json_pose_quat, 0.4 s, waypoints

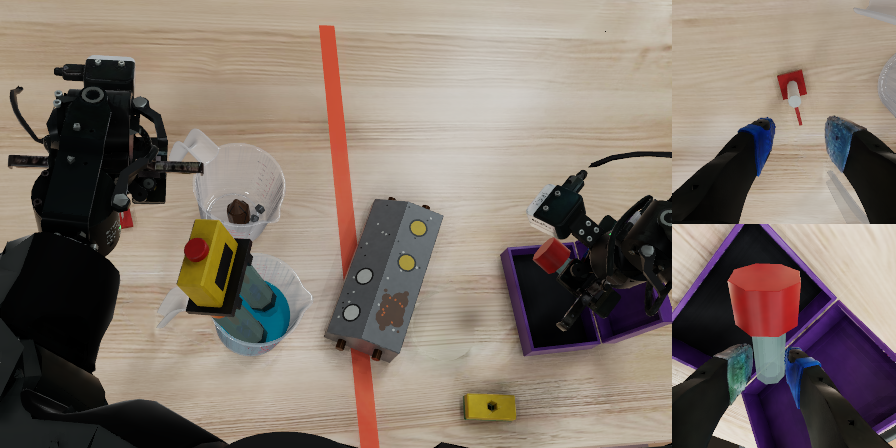R 268 -239 62, 16 -9 -98, 71 -68 18, 20. L 361 251 92, 21 -1 -98, -3 -100 1, 33. Camera 1 202 865, 37 -20 -91, -8 -98 18
{"right": {"position": [0.268, -0.239, 0.062], "rotation": [0.075, 0.914, 0.394, 0.057], "gripper": 0.020}, "left": {"position": [0.361, 0.251, 0.092], "rotation": [0.004, 0.994, -0.015, 0.107], "gripper": 0.033}}

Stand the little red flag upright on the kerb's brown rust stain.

{"right": {"position": [0.265, -0.239, 0.060], "rotation": [0.074, 0.915, 0.392, 0.055], "gripper": 0.000}, "left": {"position": [0.360, 0.251, 0.090], "rotation": [0.002, 0.994, -0.017, 0.104], "gripper": 0.031}}
